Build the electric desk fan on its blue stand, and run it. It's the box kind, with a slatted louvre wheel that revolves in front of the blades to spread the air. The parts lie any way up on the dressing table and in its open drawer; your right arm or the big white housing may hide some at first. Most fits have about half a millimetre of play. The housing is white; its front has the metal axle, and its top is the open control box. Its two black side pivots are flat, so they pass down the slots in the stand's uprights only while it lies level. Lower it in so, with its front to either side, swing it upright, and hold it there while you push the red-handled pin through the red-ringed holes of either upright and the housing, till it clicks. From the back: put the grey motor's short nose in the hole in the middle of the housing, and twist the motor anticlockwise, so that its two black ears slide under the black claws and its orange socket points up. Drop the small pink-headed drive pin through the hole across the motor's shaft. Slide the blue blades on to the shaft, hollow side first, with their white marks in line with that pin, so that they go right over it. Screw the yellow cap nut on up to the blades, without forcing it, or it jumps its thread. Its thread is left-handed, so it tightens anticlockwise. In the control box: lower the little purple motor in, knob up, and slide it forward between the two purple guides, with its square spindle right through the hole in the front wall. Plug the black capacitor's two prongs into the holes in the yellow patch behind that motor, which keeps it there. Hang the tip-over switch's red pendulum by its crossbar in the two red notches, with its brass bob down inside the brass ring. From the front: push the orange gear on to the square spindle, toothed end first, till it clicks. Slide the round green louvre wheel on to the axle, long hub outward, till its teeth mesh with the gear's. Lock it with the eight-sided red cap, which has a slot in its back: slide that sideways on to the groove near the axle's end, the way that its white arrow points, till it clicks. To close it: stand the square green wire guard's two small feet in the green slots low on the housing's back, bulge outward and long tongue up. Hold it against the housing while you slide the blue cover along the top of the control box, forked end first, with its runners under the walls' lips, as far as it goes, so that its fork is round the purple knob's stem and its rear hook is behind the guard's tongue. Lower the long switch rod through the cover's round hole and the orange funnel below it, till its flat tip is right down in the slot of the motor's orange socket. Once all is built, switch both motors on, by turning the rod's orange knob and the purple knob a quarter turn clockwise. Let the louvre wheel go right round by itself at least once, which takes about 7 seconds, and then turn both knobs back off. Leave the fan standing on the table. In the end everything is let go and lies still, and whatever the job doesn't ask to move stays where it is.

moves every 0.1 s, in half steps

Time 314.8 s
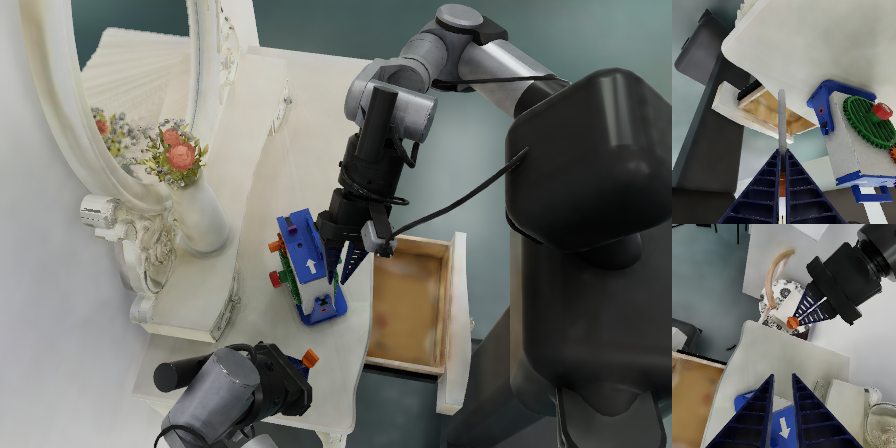C560 R495707338478574437409461486020e543671434 L482734313531588536431495573007e505664243

R490506465524480523500 L496490499499490496494
R490506465524478523500 L496490501499492496494
R490506465524478521500 L498490500499492496494
R489508467526480520500 L498492500499494496494
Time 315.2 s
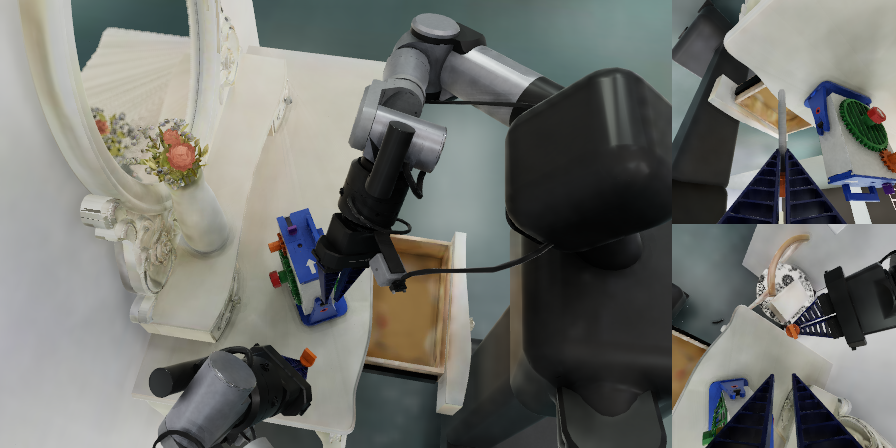C560 R493708330474581447420451465020e533668424 L482733313532587537427498568007e506664243

R487508468526478520500 L498492500500494498494
R486508466526478520500 L498492502500494498494
R486508466525480518500 L498492502500496498494
R487512468523476519500 L498494502
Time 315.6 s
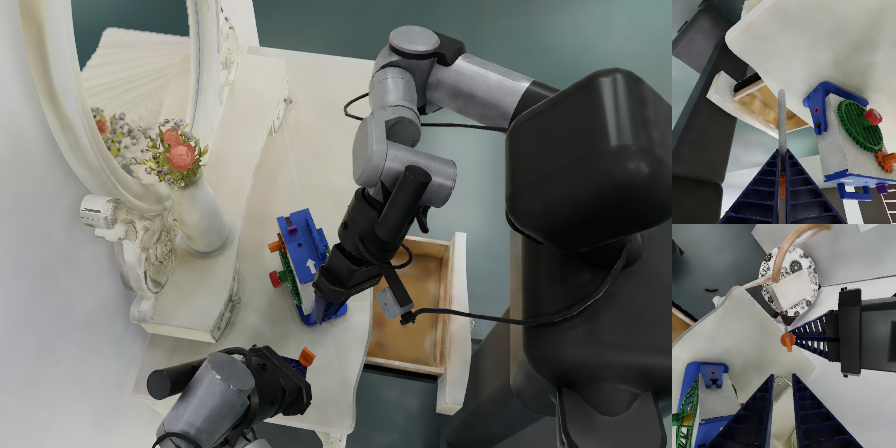C560 R491710323470585457436449443020e524665413 L482732313532587538425499566007e506663243

R485514472521478517500 L498496500500498498494
R491512483514488510500
R491512491505494503500
R491518495 L500496502
